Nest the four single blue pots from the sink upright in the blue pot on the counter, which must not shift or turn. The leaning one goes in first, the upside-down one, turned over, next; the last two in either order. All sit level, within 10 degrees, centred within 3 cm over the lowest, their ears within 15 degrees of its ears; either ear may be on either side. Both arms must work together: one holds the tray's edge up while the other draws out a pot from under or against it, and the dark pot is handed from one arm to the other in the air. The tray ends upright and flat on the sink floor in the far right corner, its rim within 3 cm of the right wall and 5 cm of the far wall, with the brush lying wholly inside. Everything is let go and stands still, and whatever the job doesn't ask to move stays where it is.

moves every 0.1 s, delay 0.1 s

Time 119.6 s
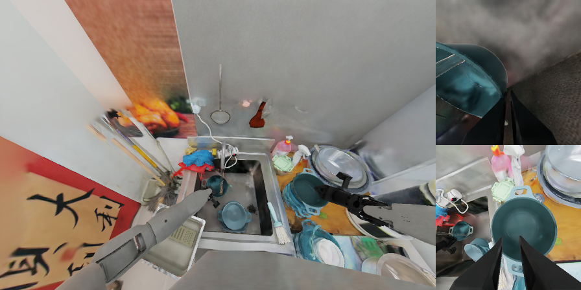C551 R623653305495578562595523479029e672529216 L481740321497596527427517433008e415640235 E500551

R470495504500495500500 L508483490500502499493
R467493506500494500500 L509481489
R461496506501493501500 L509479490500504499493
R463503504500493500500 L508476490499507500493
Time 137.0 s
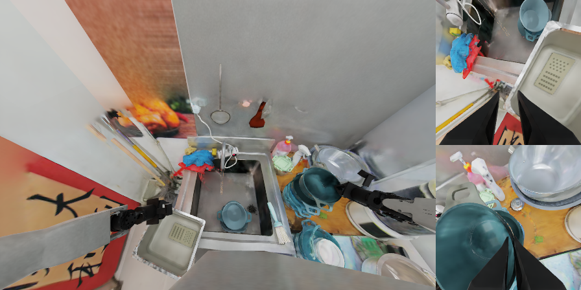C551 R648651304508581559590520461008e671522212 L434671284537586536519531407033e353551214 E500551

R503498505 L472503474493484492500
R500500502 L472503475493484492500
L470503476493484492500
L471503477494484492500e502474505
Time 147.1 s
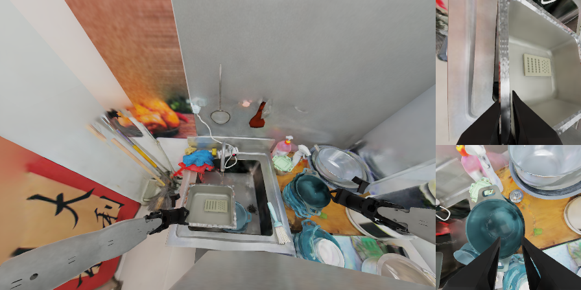C551 R640655298508583555591516461037e672530205 L458693284542586530589455504014e361588214 E500551

R474491510499497497500 L530509519495497497490
R476494508499497498500 L522510517496497499490
R471491511499496499500 L525510518496496498490
R472491511498496497500 L528511519494496497490
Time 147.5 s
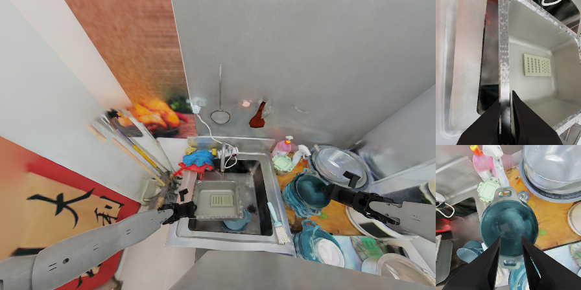C551 R631651301509584554593512465037e672533206 L468696290543586527587453511014e367600218 E500551

R476492510499497498500 L520512517495497499490e521532505
R471492511500496499500 L526511517496497498490e524533505
R473493510499496497500 L530514515494496497490
R477494509499496498500 L524516509494497498490
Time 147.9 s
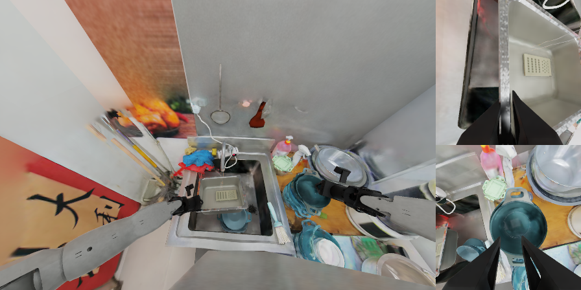C551 R623648305512585552595506468037e673539209 L476700298543587525586452520014e374610220 E500551

R473497511500496500500 L525514514495497497490
R475500509499497498500 L526515519494496497490
R480500508 L517514518496497499490
R475504509501496501496 L519513520497498498490
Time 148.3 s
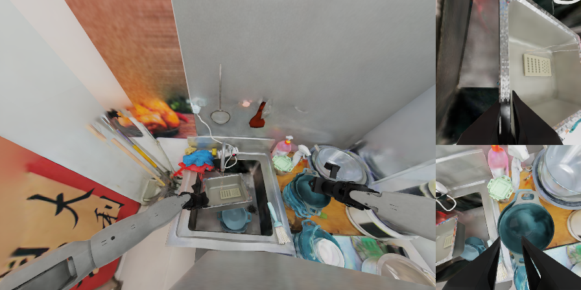C551 R615647308513585551596502472037e673547212 L484707303543588520583452529014e383620224 E500551

R478509508500496500500 L521514523496498497490
R484507507 L513514520497499499490
R480511507500497501500 L511513523499499500490
R482515509501497499500 L512515526
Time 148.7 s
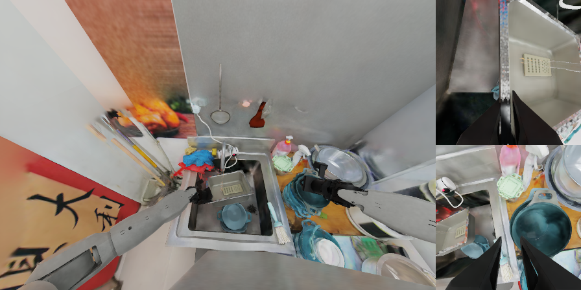C551 R606649310510585551597503477033e673556216 L489712310544588519581452533014e392627229 E500551

R488512507 L506514521e520514510
R481514506500497502492 L506513519501501502490e518513508
R482517506500496500492 L507515518502502502490
R479521508500496500492 L503522518505502505490
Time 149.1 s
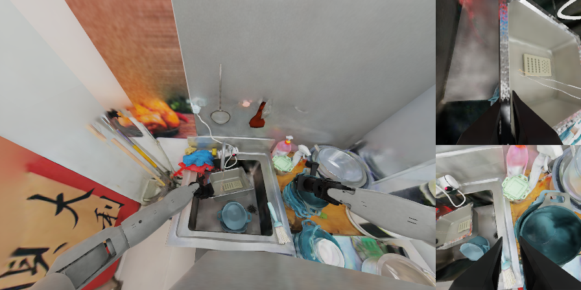C551 R601653314509584553598502481027e671565219 L490717319543588520582453533014e398631233 E500551

R474523507500497501500 L500520517508502507490
R475522507500497501494 L499519515510503507490
R476521507500496500500 L498522513511504507490
R477521507500496500493 L499525511511504507490
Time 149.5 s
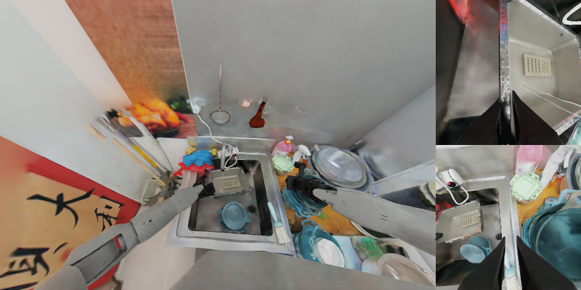C551 R593660317507584554599501486018e668577223 L490725325535589530587457525014e403634235 E500551

R476521508500496500500 L499528511512503507490
R477521509500496500494 L500529511512503507490
R477520510500496500500 L501529511511503506490
R476519509500497500500e487523515 L502527510509503506490e521512501
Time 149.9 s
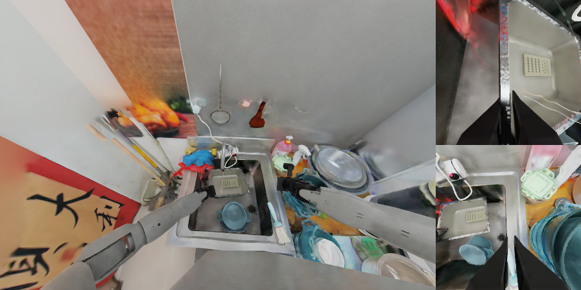C551 R585668320504584554600500492010e663588227 L489736328529586543591462514014e408636236 E500551

R476519509500497500500e486522515 L502526511508503505490e522512501
R478515512501497500500 L503524509506502505490
R481512514502497500500 L503523505504502504490
R484513508501497500491 L503520504503502504490
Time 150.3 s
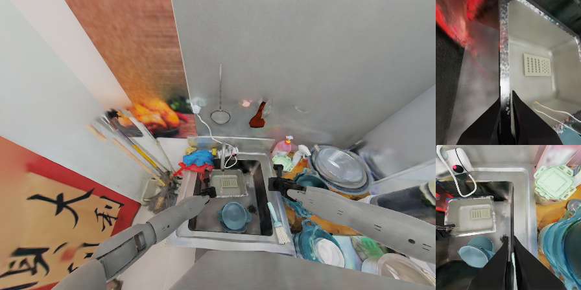C551 R577675323503584554600499496009e659596232 L489746331525583550594467507014e415640237 E500551

R486513505500498501491 L502517506502501503490
R491508502 L501515507502500503490
R497503502 L500513506
L498513502
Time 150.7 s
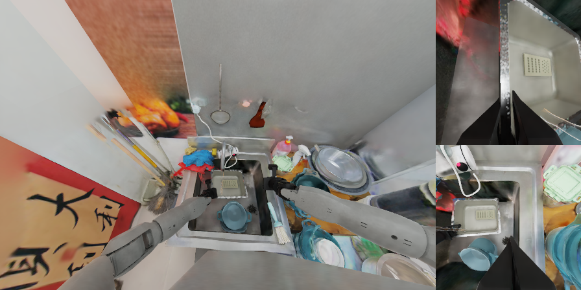C551 R572679324501584554600500498000e655601234 L491751333525581552595468504014e420642239 E500551

L495514499499500503490
L493514497499500504490
L492515497499500504490
L492512496499500504490
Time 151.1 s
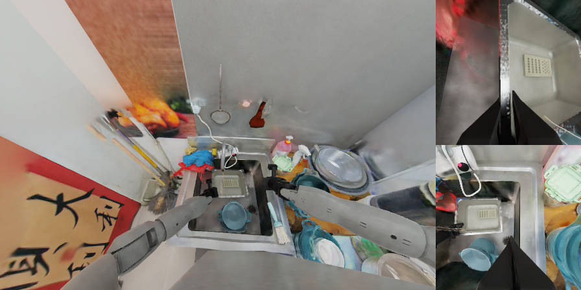C551 R572679324501584555600500499000e655601234 L493753335527580553594466503014e423642240 E500551

L491514495498500505490
L491515494498500505490
L490515494498500505490
L490512494498500505490
